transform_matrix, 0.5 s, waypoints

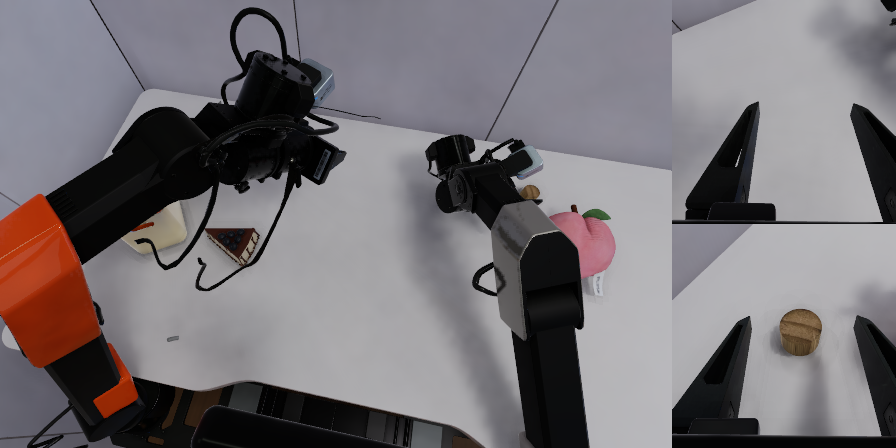R 520 -275 48, 49 -80 -34, -86 -52 -2, 61. L 397 85 227, 68 -30 -67, -41 -91 0, 59. Camera 60 -8 668, 44 10 -89, 22 -98 0
right matrix: 0.157 -0.856 0.492 0.520 -0.301 -0.516 -0.802 -0.275 0.941 -0.023 -0.339 0.048; gripper: 0.061
left matrix: 0.612 -0.406 0.679 0.397 -0.268 -0.914 -0.305 0.085 0.744 0.005 -0.668 0.227; gripper: 0.059

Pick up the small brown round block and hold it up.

right matrix: 0.166 -0.873 0.459 0.531 -0.299 -0.488 -0.820 -0.290 0.940 -0.001 -0.342 0.015; gripper: 0.060
left matrix: 0.611 -0.407 0.679 0.397 -0.269 -0.913 -0.305 0.086 0.745 0.004 -0.667 0.227
